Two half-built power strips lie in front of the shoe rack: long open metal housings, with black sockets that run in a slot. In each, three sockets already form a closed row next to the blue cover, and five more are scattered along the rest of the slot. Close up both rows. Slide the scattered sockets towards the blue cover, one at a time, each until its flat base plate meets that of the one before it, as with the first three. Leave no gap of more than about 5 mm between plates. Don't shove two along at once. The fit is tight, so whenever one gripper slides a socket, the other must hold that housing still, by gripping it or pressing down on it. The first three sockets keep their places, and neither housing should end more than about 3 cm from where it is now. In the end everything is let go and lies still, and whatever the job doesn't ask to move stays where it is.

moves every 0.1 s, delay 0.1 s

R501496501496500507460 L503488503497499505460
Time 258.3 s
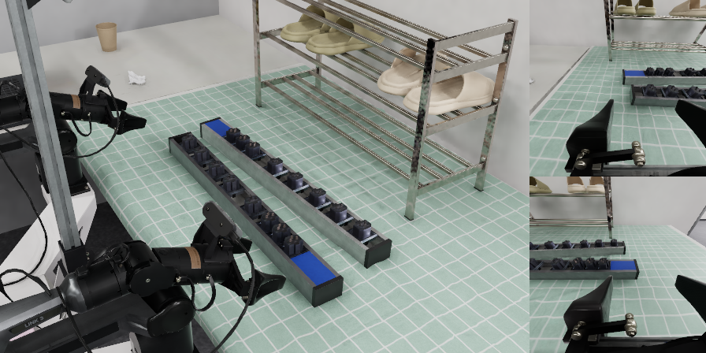C533 R501662437580538546551499414100 L424661568576538553557501418100

R501492501492500513460 L506476506493498511460
R504488503490500517460 L512467510491498514460
R506486504490500518460 L517465513490497515460
R508488506490499518460 L524472512489498514460
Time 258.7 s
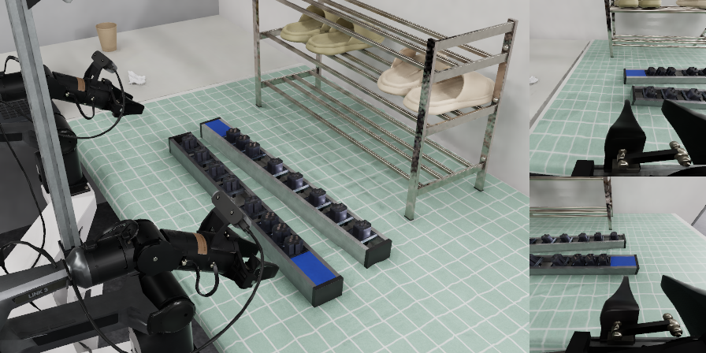C533 R501661437574553543551499414045 L426654570570550551558503418046

R509490508490499518463 L530477511487499513463
R511493509490499517479 L537483507487500512478
R513495509491500517500 L541486504487501512500
R509496506494500511500 L530492500490501507500
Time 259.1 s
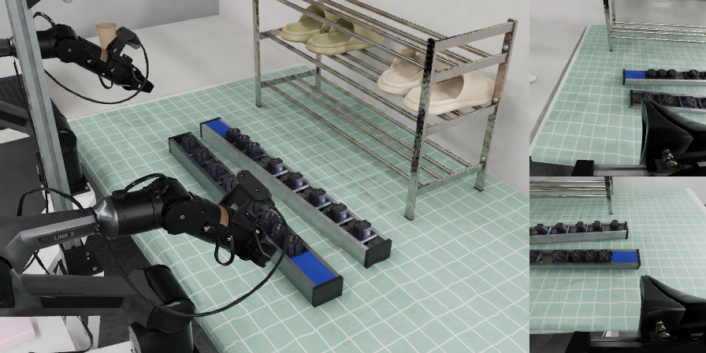C533 R504658440561571536552500414000 L436647574561566544558501419000

R509497507494500511500 L530496497491501507500
R510499509494500512500 L534499493490502507500
R509499508495500510500 L532499493491501506500
R510500508495500509500 L533501489491501505500
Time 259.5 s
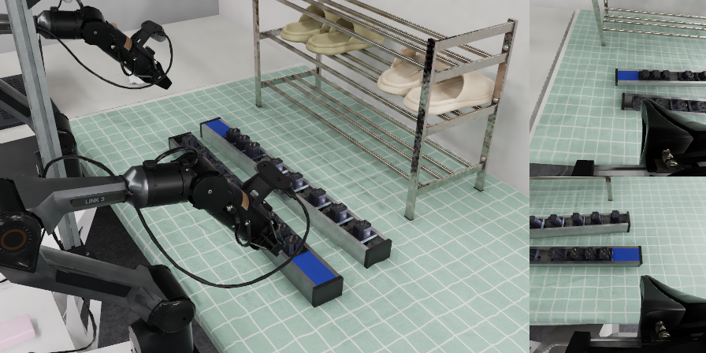C533 R507658442550581531552500415000 L446645573555575536556498417000

R510501509495500510500 L536504484490501506500
R510501509495500510500 L535504483490501506500
R509501509495500509500 L535506478491502506500
R508502509495501509500 L534508474491502506500
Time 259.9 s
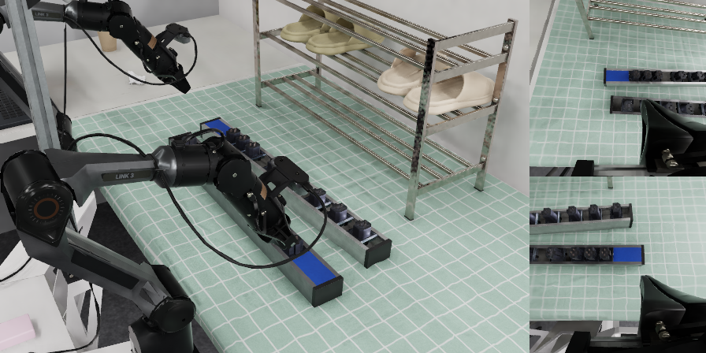C533 R510658445541587526553501415000 L457647570550582528555495417000

R509503510495501509500 L535508470491502505500
R509504509495501508500 L533510468491501506500
R509504508495500508500 L531511465492501506500
R509505508495500508500 L529512463492501506500
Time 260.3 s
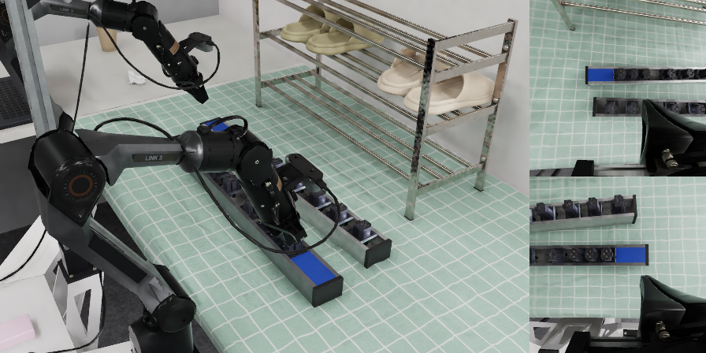C533 R512660448532592522552502415000 L467650561545587519553492416000

R507503506496500506500 L521509471494500504500
R506503506496500505500 L519510470495500504500
R506504507496500506500 L519511467495501505500
R507505508495500507500 L521513462495501506500
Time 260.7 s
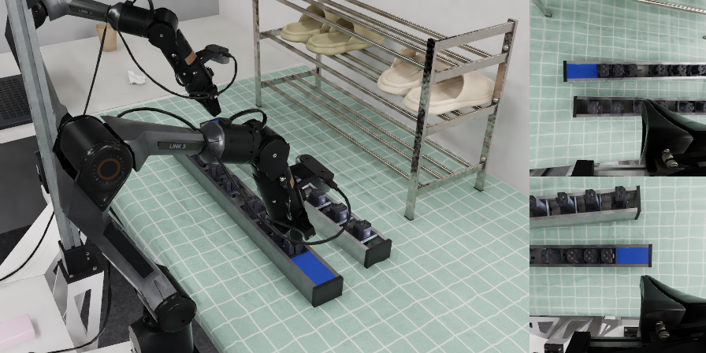C533 R514662450525595518552502415000 L475653551540590514552489416000

R506504506496501505500 L516510470496501505500
R505504505496501505500 L513511468496500505500
R506505506496501505500 L513513465496500505500
R507507507495500506500 L515515460496501506500
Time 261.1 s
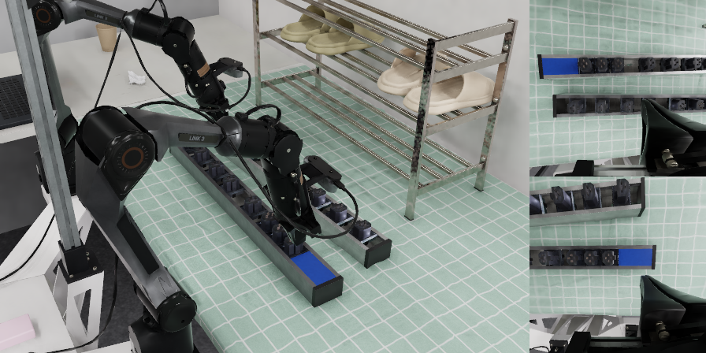C533 R516664453519597514552502414000 L480657541536593510552489415000

R507508507495500506500 L514518458497501506500
R507508507495500507500 L512519458497500507500
R506507505495500506500 L509517463498500506500
R506507505495500505500 L507516467498500506500
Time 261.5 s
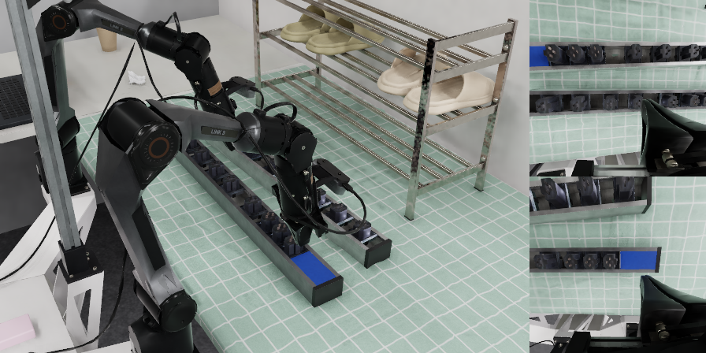C533 R518667455512599509552502414000 L485663528530595507551490414000

R505506505496500505500 L506515471499500505500
R505506504496501504500 L505514474499499504500
R504504503497501503500 L503511480499499503500
R503503502497501503500 L502509483499499503500
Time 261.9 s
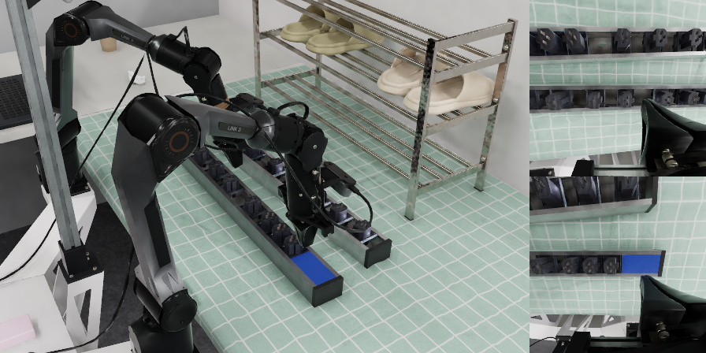C533 R519669457508599506552501414000 L487668520525597506551492414000

R503502502497500503500 L502508486
R502502501498500502500 L501507487500500503500
R502502501498500502500 L500507488
R502502501 L500506489
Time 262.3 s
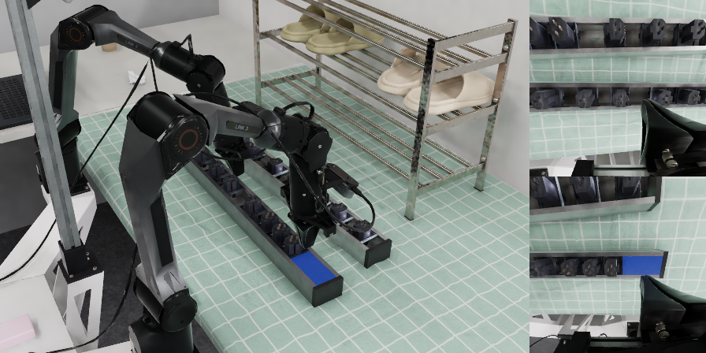C533 R520670458505600504551501414000 L487670516524597505551492414000

R502502501498500502500 L500505489500500502500
R502502501 L501505489
R502501501 L501504490500500502500
R502500501 L500503493
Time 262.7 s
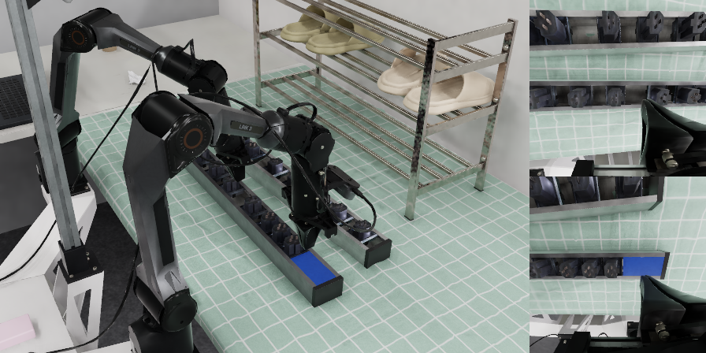C533 R520671458504600503552501414000 L488672514523597505551493414000

L499502496
L499501497
L499501497
L499501497
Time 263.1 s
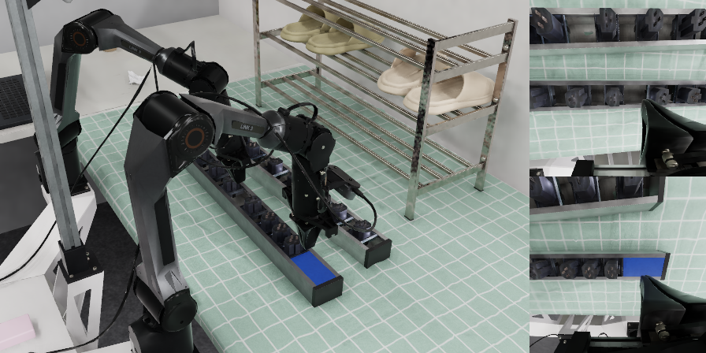C533 R520671459504600503552501414000 L488672513522597505551493414000

L500501497
L500500498
hold
hold
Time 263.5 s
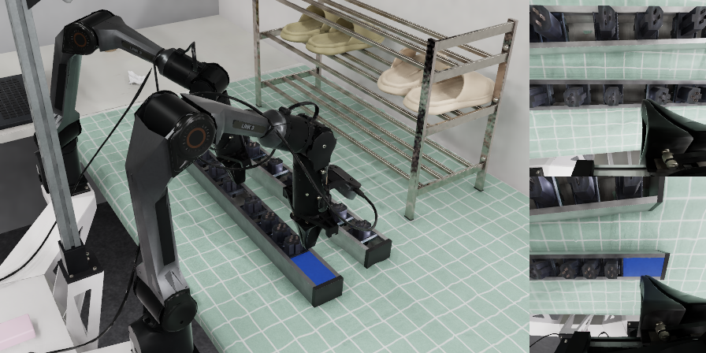C533 R521671459503600503551501414000 L488673512522597506551494414000

hold
R502511500498499502500 L502505499500499500500
R504521501497498504500 L504509498
R504526501497498504500 L504513499
R503526500498499503500 L504514500500499499500
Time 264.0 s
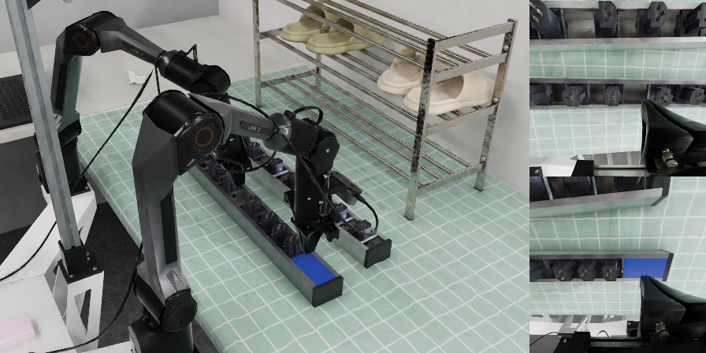C533 R520675458499600499552500414000 L488674512520598506552495415000

R503519501 L506514501
R502516500 L505516501
R500514499 L503517503
R499513499 L503517504
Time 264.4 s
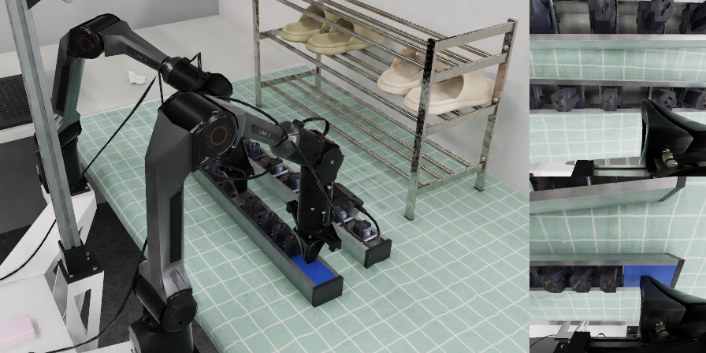C533 R521681459498600498552499415000 L489678511520598506553494415000

R493516494498499503500 L503517504
R487520490496499506500 L503517504
R483524487495499508500 L503517504
R479529484493499510500 L503517503
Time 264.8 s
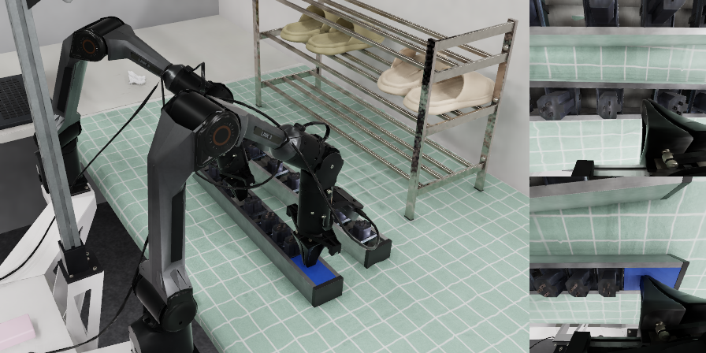C533 R521683459498600498552499414000 L489683511520598505553494415000

R481528485493499510500 L509511493502500497500
R482526486494499509500 L515504484503500495500
R482524486494499508500 L521499473504500494500
R482524486494499508500 L525495467504500493500
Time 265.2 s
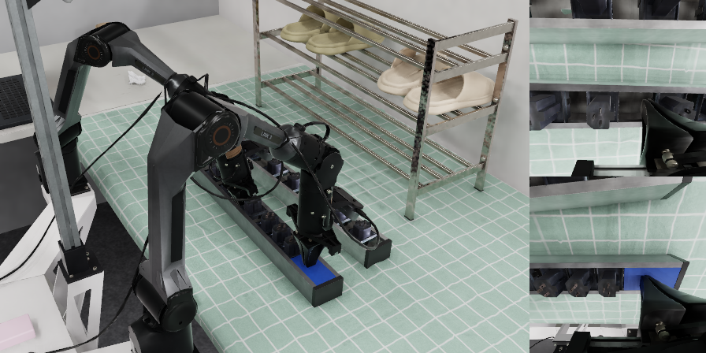C533 R521683459498600498552499415000 L491687509522597508553495415000

R482524486494499508500 L522494471503500493500
R482524486494499508500 L519494475501501493500
R482524486494499508500 L514494483499501494500
R482524486494499508500 L514494481497502494500
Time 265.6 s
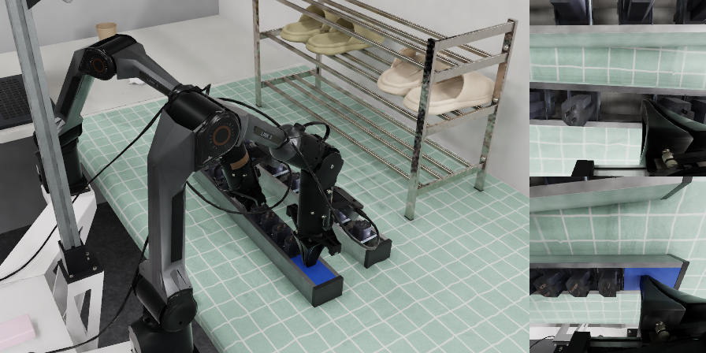C533 R521683459498600498552499415000 L495686504522596516555502417000

R482524486494499508500 L505490492495503495500
R482524486494499508500 L498487502493503496500
R482524486494499508500 L493485509493504497500
R482524486494499508500 L491486515494503499500
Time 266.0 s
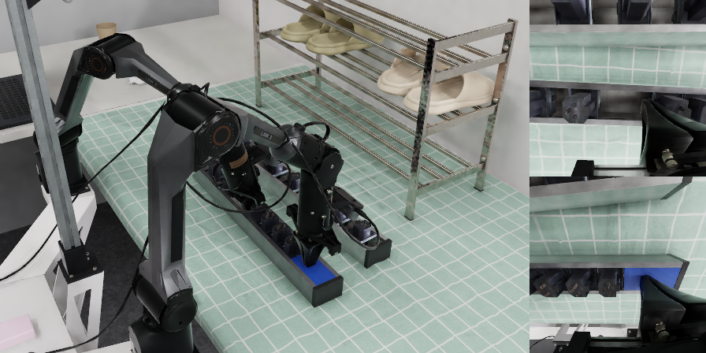C533 R521683459498600498552499415000 L494685504523596513554498416000

R482524486494499508500 L492484515496501500500
R482524486494499508500 L495484511
R482524486494499508500 L496483506
R482524486494499508500 L495485505499501501500
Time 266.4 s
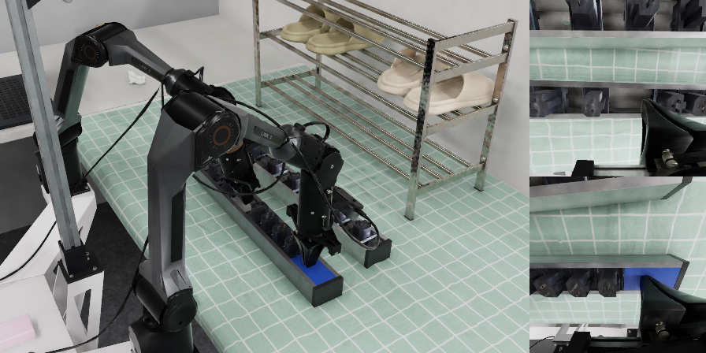C533 R521683459498600498552499415000 L492680506524597508553493415000

R482524486494499508500 L495487505
R482524486494499508500 L495487505
R482524486494499508500 L498486505
R482524485494499508500 L499485505
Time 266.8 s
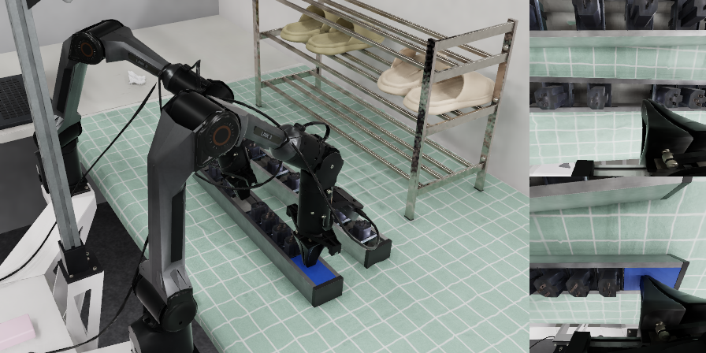C533 R521683459498600498552499415000 L490678507522597508552495415000

R483524485494500508500 L500486504
R482524486494499508500 L500489504
R482524486494499508500 L501491504
R482524486494499508500 L501493504
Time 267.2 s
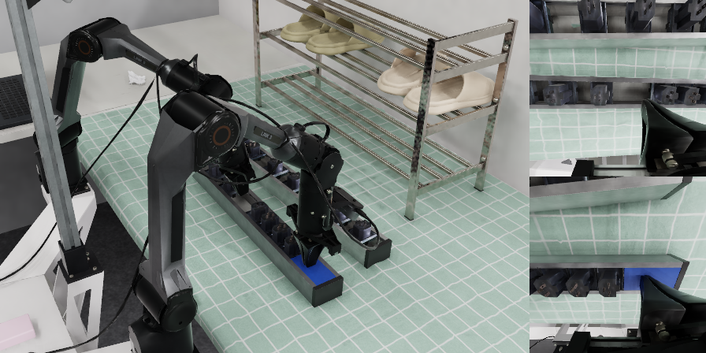C533 R521683459498600498552499415000 L490676507522597508552495415000

R482524486494499508500 L501494504
R482524486494499508500 L502494504
R482524486494499508500 L502494504
R482524486494499508500 L501495503
R482524486494499508500 L501497502
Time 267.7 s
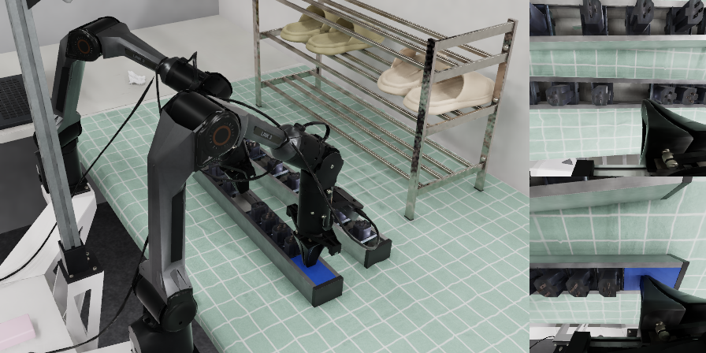C533 R521683459498600498552499415000 L490674507523597507552494415000

R482524486494499508500
R482524486494499508500
R482524486494499508500
R482524486494499508500 L492501513499500502500
R482524485494499508500 L485501526498500503500
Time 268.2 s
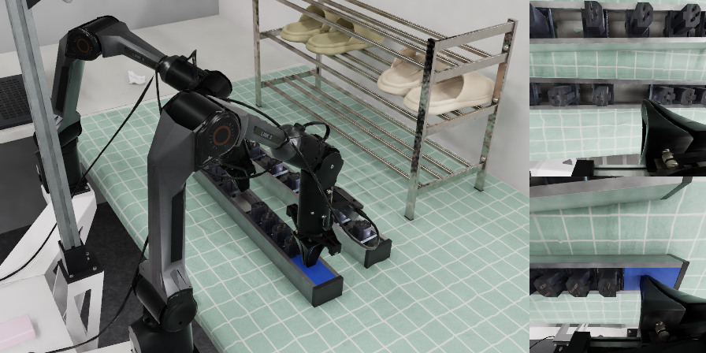C533 R521683459498600498552499415000 L490674508523597507552494415000

R482524485494500508500 L482503532498500504500
R482524486494499508500 L480504534499500503500
R482524486494499508500 L481504534
R482524486494499508500 L482504531
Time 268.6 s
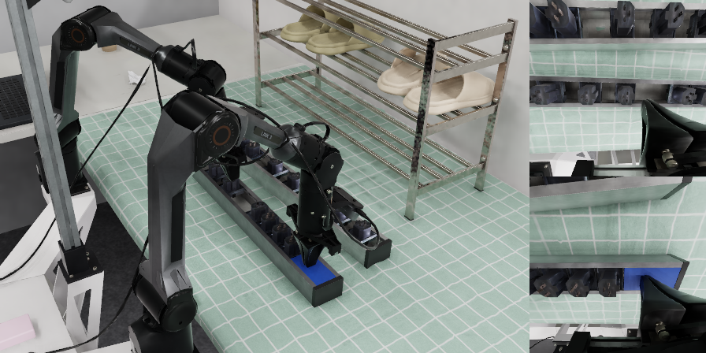C533 R521683459498600498552499415000 L484673519518598506553495416000

R482524486494499508500 L483504531499501500500
R482524486494499508500 L483504531
R482524486494499508500 L489516524
R482524486494499508500 L494527517
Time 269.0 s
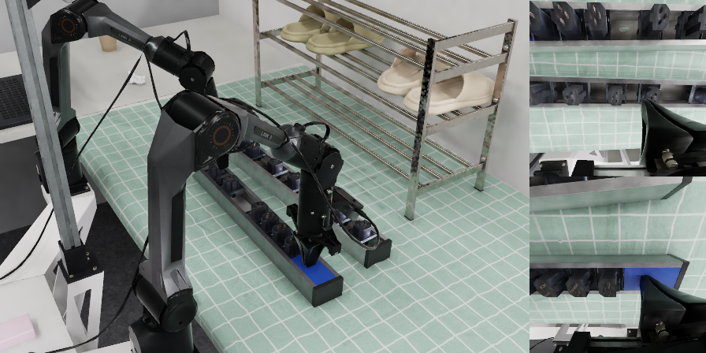C533 R521683459498600498552499415000 L478674530517598505553495415000

R482524486494500508500 L500536507
R482524485494500508500 L502540501
R482524485494499508500 L509530489
R482524486494499508500 L515517480
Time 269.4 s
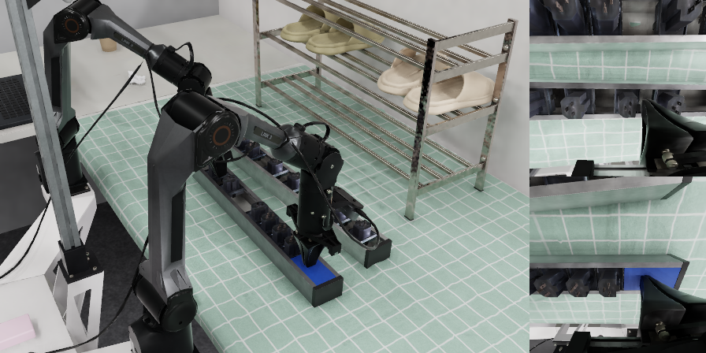C533 R521683459498600498552499415000 L477682532518598504553494415000

R482524486494499508500 L520507470
R482524486494499508500 L524502462
R482524486494499508500 L523502463501500499500
R482524486494499508500 L526502458501500496500
